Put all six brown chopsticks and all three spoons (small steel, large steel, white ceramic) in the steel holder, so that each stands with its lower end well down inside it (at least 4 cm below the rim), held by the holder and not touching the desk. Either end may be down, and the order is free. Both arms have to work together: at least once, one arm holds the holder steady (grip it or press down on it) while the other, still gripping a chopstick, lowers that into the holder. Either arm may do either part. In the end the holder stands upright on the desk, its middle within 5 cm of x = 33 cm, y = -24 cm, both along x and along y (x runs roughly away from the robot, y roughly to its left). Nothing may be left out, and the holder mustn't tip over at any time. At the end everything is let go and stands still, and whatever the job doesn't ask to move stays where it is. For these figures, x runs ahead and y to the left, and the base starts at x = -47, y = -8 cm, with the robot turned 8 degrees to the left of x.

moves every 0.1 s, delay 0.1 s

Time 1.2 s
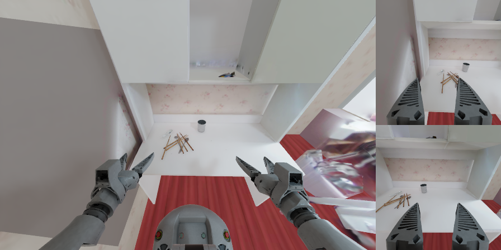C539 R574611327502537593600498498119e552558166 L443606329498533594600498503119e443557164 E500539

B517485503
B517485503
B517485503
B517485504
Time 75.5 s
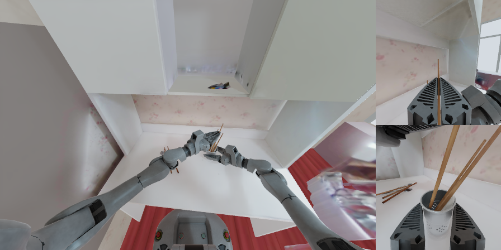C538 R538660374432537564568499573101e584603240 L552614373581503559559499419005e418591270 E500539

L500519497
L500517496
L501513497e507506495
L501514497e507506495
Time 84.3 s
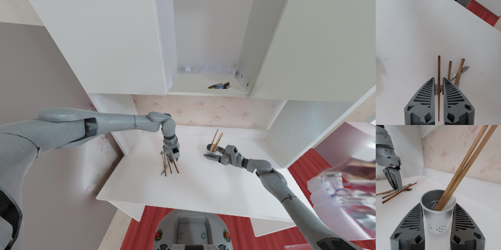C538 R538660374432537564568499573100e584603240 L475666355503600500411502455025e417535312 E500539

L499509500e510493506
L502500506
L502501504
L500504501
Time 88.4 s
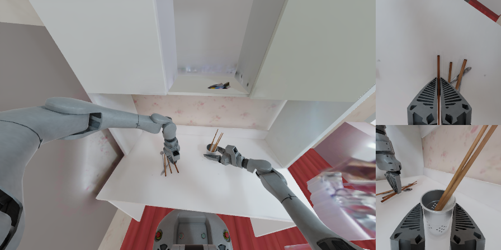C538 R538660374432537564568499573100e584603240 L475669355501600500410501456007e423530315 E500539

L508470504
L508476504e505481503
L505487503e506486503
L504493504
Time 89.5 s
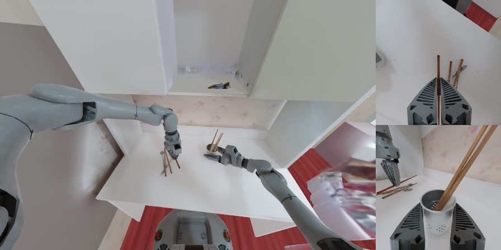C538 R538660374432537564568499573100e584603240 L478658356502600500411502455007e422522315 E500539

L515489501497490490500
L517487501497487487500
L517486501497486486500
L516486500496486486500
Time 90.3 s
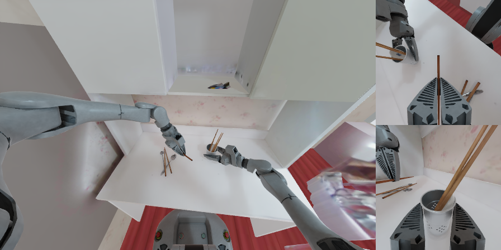C538 R538660374432537564568499573100e584603240 L494647355538592498436524427007e409524308 E500539

L517486501497486486500
L517486500496486486500
L517486501496486486500
L517485502496486486500
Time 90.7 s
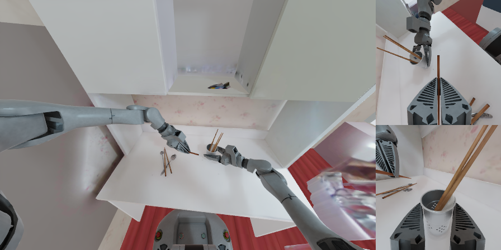C538 R538660374432537564568499573100e584603240 L503640355556583502458531415007e403526303 E500539

L517485503496486487500
L518484504496486487500
L519483504496486486500
L520483505496486486500
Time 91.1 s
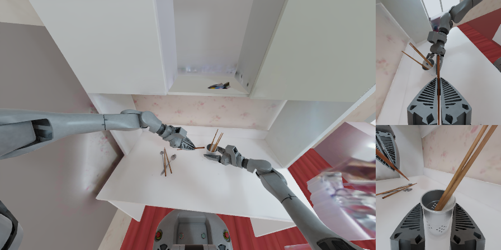C538 R538660374432537564568499573100e584603240 L512632357571570511483532407007e398529298 E500539

L520482506496486487500
L521480507497487487500
L521479509497487487500e495514492
L522478510496487486500e497516493
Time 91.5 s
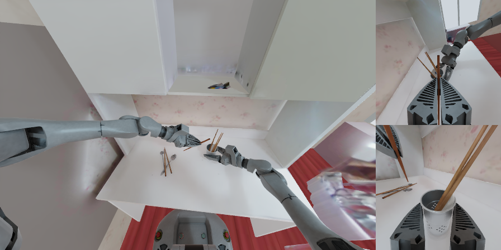C538 R538660374432537564568499573100e584603240 L522623361580556523508529405007e396532295 E500539

L522482508495487487500
L522480510496488488500
L524476512497489488500
L524476512497490488500
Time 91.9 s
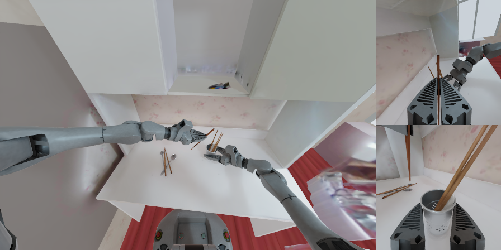C538 R538660374432537564568499573100e584603240 L531613366583542536530520407007e396537294 E500539

L525475512497490488500
L525475513497490488500
L527478513497489487500
L528480514497488487500e516528507
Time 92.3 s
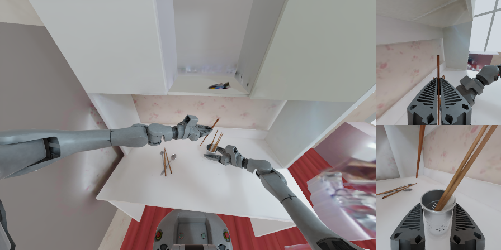C538 R538660374432537564568499573100e584603240 L541602374582528550550508414007e400543297 E500539

L525499510498492489500e519532506
L521521505498495492500
L511532504499497497500
L506533501
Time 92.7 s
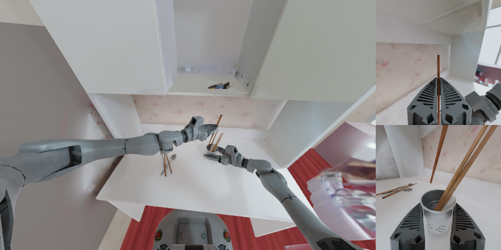C538 R538660374432537564568499573100e584603240 L548604378580521557558500419007e406553299 E500539

L502534499
L501533498e509524493
L501520498e505517494
L500519497
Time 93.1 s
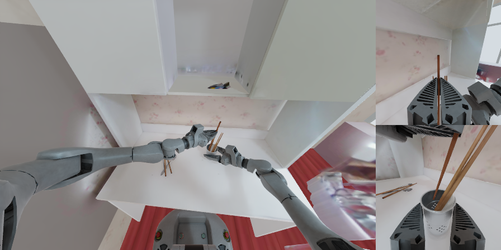C538 R538660374432537564568499573100e584603240 L549618378579521557559500419007e410561298 E500539

L499519497
L499516497
L500513498
L501511499
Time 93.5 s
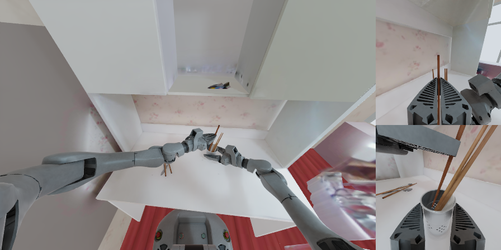C538 R538660374432537564568499573100e584603240 L548623378579521557559499419007e412564297 E500539

L501512498
L501507498
L500506498
L500505498
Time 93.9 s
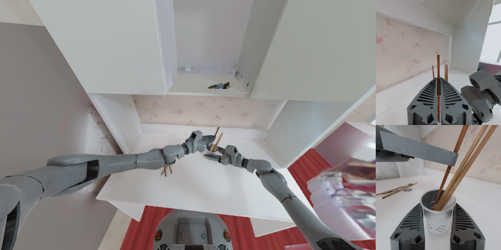C538 R538660374432537564568499573100e584603240 L548627378579521557559499419007e413566297 E500539

L501506498
L501506498
L501506498
L500506498
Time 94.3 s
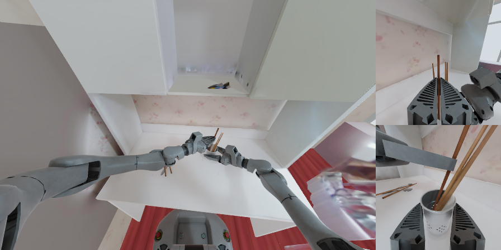C538 R538660374432537564568499573100e584603240 L548629377579521557559499419007e414567296 E500539

L501504498
L501502498501501500518
L501500498501501500518
L501500499501500500511
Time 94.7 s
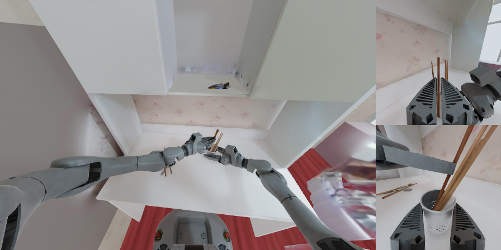C538 R538660374432537564568499573100e584603240 L548631377579521557559499419017e415568296 E500539

hold
hold
hold
hold
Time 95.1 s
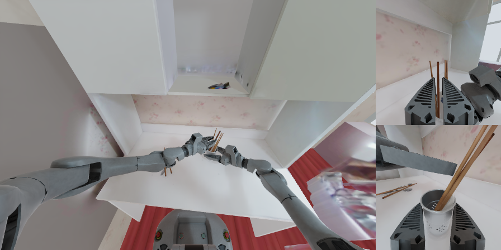C538 R538660374432537564568499573100e584603240 L548631377579520557559500419023e414568296 E500539

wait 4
L494500496
L488500492
L479500486
L473499482
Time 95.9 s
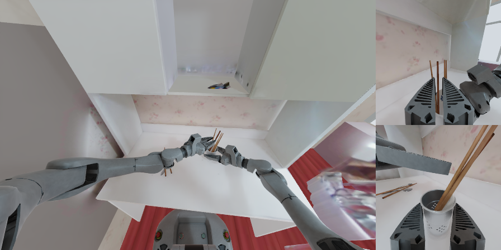C538 R538660374432537564568499573100e584603240 L545630375580520557558500419023e412567294 E500539

L469499481
L469499481
L469500480500502501500
L468500480500503502500
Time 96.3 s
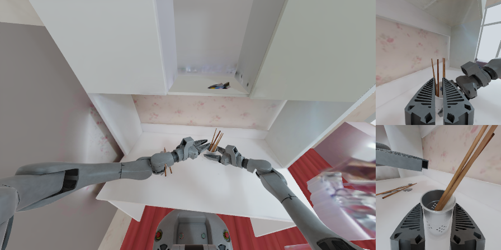C538 R538660374432537564568499573100e584603240 L533629366580520556558500418023e402563288 E500539

L467502482501506505500
L468503482502508507500e478481482
L471504488504511509500e482481487
L475510488504514511500
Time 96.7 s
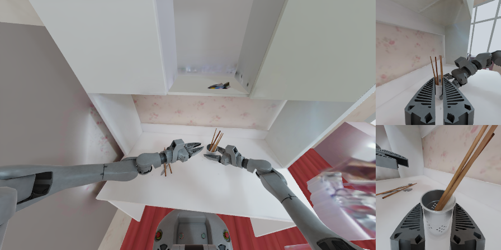C538 R538660374432537564568499573100e584603240 L523629359584524549549506413023e394557283 E500539

L477510493504514512500
L478506498505514512500
L478506498505514512500
L478506498505514512500
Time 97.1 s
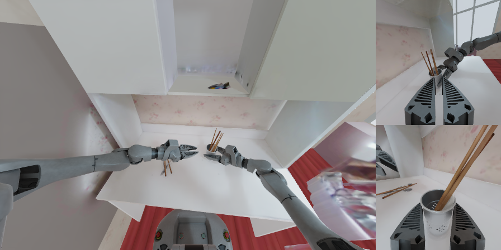C538 R538660374432537564568499573100e584603240 L515634354588535532527518405023e391550283 E500539

L478506498505514512500
L479505498505514512500
L479505498505514512500
L480505498505514511500
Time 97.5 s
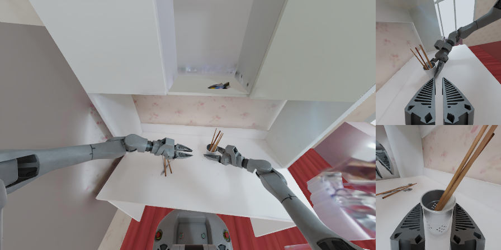C538 R538660374432537564568499573100e584603240 L506637350586549516503527404023e391545285 E500539

L482504497505514511500
L483503496505515511500
L482502496505515511500
L483502497505515511500e504497507
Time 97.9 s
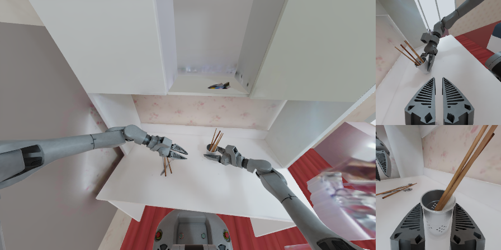C538 R538660374432537564568499573100e584603240 L498641347578562502478531408023e392542288 E500539

L483503497505515511500e505499507
L483507492504515510500
L483507492504515511500
L483504495505515511500
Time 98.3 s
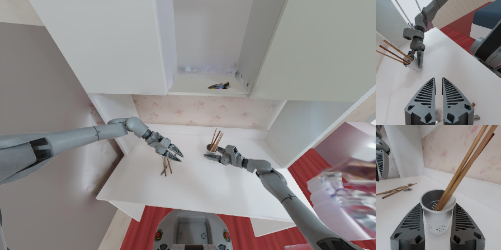C538 R538660374432537564568499573100e584603240 L489644344565576490451531419023e395540292 E500539

L483504494504515511505
L482504494504515511505
L483504495505515511500
L483505494505515510500
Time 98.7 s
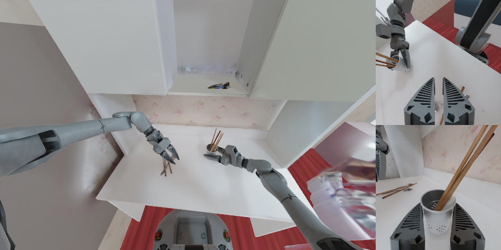C538 R538660374432537564568499573100e584603240 L480647342548586483430526434026e398538296 E500539

L483504493504515510500
L483504493504515511500e509484513
L484504494505515511500e510482514
L485499501506515510500
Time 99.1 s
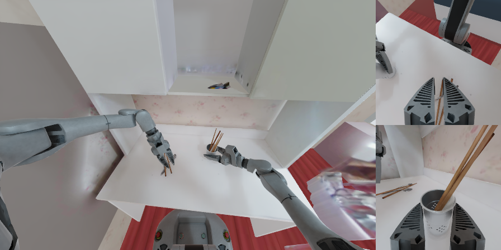C538 R538660374432537564568499573100e584603240 L473651338532592479416517449026e400535299 E500539

L493498501504509506500
L493501497502508505500
L490502496502509506500e508486509
L491502496502509506500e509482510
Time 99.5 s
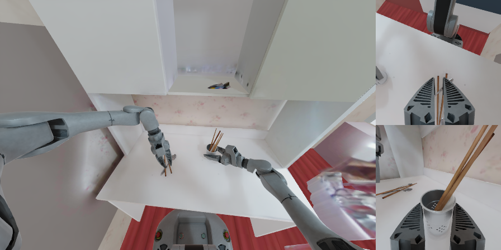C538 R538660374432537564568499573100e584603240 L468652337519596479408511463026e403532302 E500539

L497495506503505503500
L498496504503504502500
L496500499502504503500
L495501498501504504500e507486507
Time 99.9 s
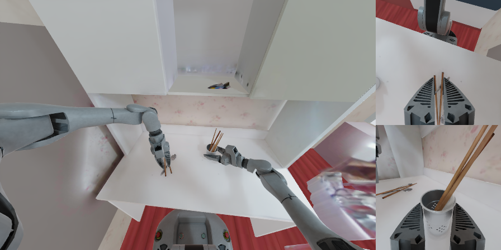C538 R538660374432537564568499573100e584603240 L466652337513597481405507471026e405527304 E500539

L494501499501504504500e509483508
L498496505503504502500
L498497503503504502500
L498500500501502502500
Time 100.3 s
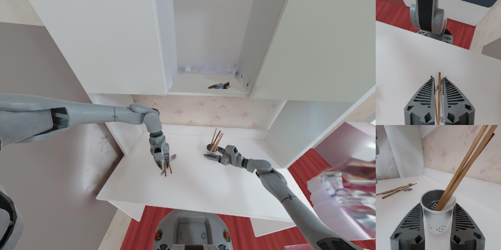C538 R538660374432537564568499573100e584603240 L463653336507598482403503477026e407523306 E500539

Le506490505
Le506490504
L503495505
L503497502
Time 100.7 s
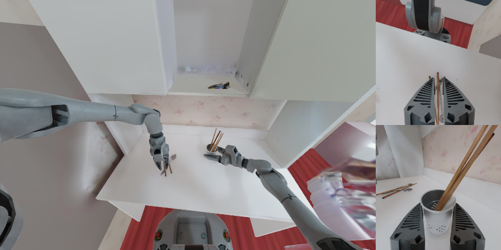C538 R538660374432537564568499573100e584603240 L462653335505598483402501479026e408521307 E500539

L502498500
hold
hold
hold
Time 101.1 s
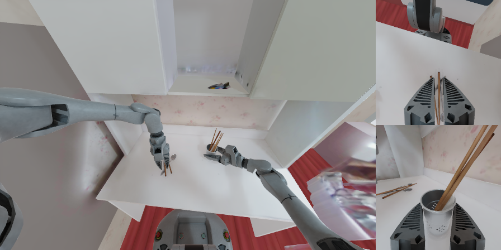C538 R538660374432537564568499573100e584603240 L463653336505598483402501478026e409521307 E500539

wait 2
L500506499
L500512498
L499521497
L499527497
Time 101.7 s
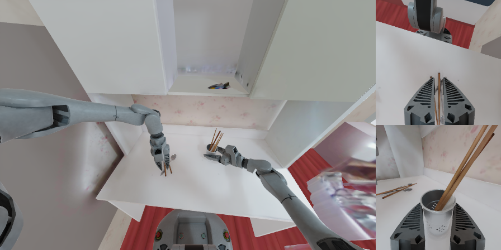C538 R538660374432537564568499573100e584603240 L463655335506598482403502477026e409522308 E500539

L499526496e509507506
L499524496e509505506
L500516501
L500513501
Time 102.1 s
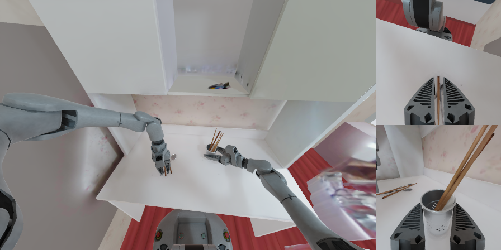C538 R538660374432537564568499573100e584603240 L463665333506598482403502477026e412525309 E500539

L499512499
L499510500
L499508500
L498507500
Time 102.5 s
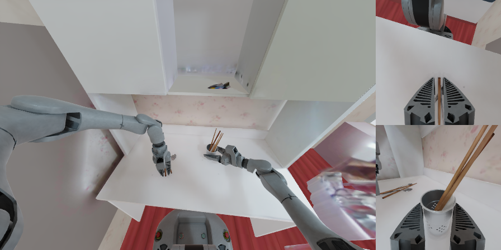C538 R538660374432537564568499573100e584603240 L464668333506598482403502477026e413527310 E500539

L498506501
L499505501
L499503501501500500495
L498502501501500500495
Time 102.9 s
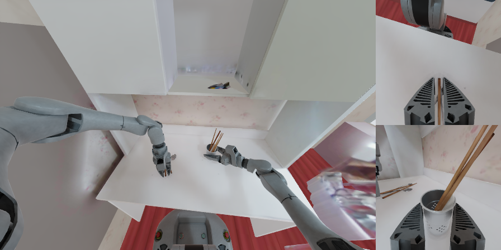C538 R538660374432537564568499573100e584603240 L464670332506598482403502477026e413528310 E500539

L498502501500501501492
L498502501500501501492
L499501500500501500492
L499501499500501500494
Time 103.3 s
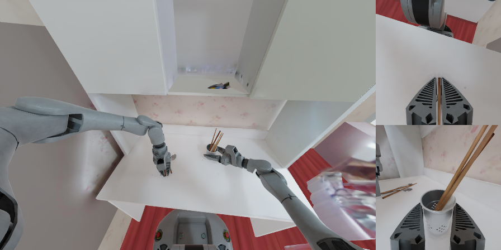C538 R538660374432537564568499573100e584603240 L464670333506598483403502477014e413528310 E500539

L499501500500500500495
L500500500500500500495
L500500500500500500495
L500500500500500500495
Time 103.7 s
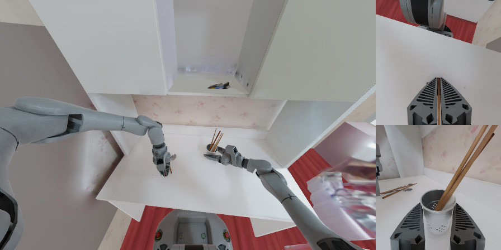C538 R538660374432537564568499573100e584603240 L463670333506598483403501477007e413528310 E500539

L500500500500500500495
L500500501500500500495
L500494501500500500506
L501488500
L503477502
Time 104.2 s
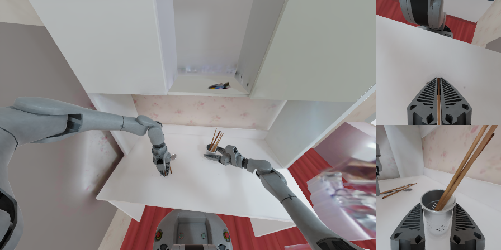C538 R538660374432537564568499573100e584603240 L463669333505598483403501478007e413528310 E500539

L507468503
L509469506
L509475506
L506486504e504487502
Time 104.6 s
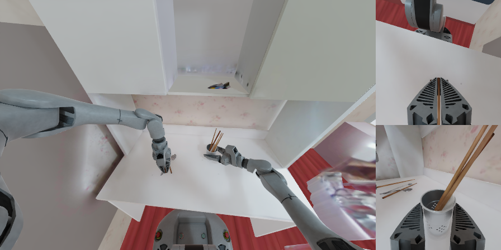C538 R538660374432537564568499573100e584603240 L465659333505598482402501478007e411523309 E500539

L503494502e504491502
L503497502
L503498501
L503499500
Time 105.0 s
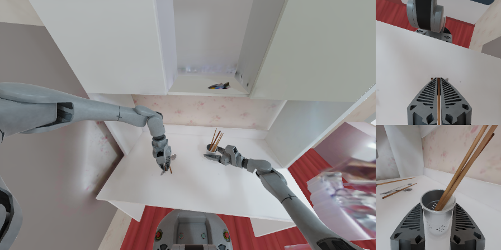C538 R538660374432537564568499573100e584603240 L465657334505598483402501478007e412520310 E500539

L503499499
hold
hold
hold
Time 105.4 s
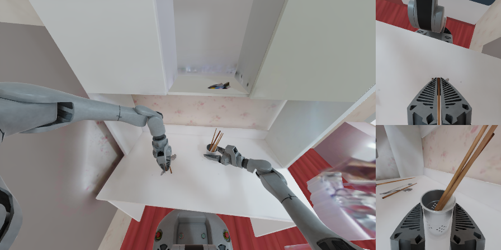C538 R538660374432537564568499573100e584603240 L466656334505598483403501477007e412520309 E500539

hold
L506497501499496497500
L511493502499493494500
L515488506498488491500
L519484507497485489500
L520483508497484489500
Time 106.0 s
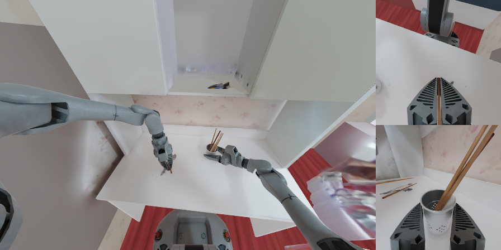C538 R538660374432537564568499573100e584603240 L472653334517597481407510466007e409519307 E500539

L519484507497484489500
L520484507497484488500
L520484506497484488500
L520484506497484489500
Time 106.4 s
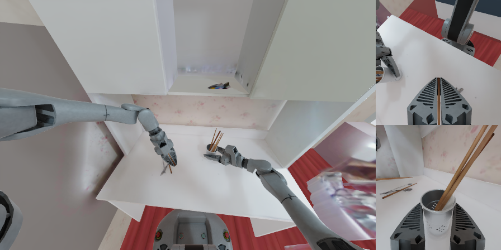C538 R538660374432537564568499573100e584603240 L482645337538591483420523445007e403519303 E500539

L520484506497484489500
L520484506497485488500
L520484506497485488500
L520484506497484488500
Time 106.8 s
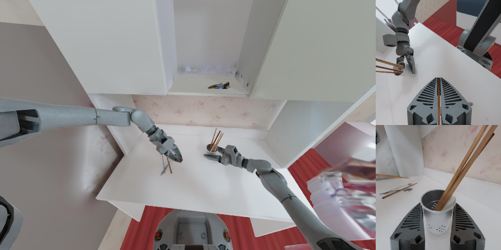C538 R538660374432537564568499573100e584603240 L491638339556582489438532428007e398521298 E500539

L520484506497484488500
L520483506497484489500
L521482507496484489500
L521481508496484488500
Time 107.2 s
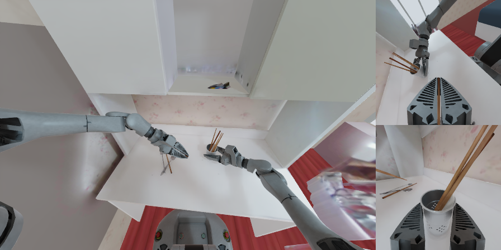C538 R538660374432537564568499573100e584603240 L501631341570571500463537415007e393522292 E500539

L521481509497485488500
L522480510497485488500
L523479511497484489500
L523479511497485489500
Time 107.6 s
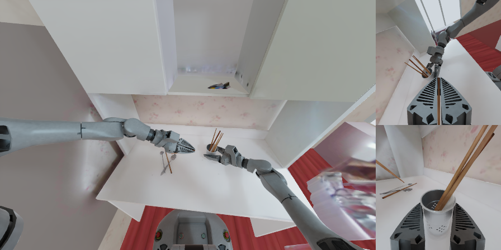C538 R538660374432537564568499573100e584603240 L511622346580558514490537408007e390524288 E500539

L523478511497486489500
L523478512497486489500
L523478513497486489500
L523478513497487490500
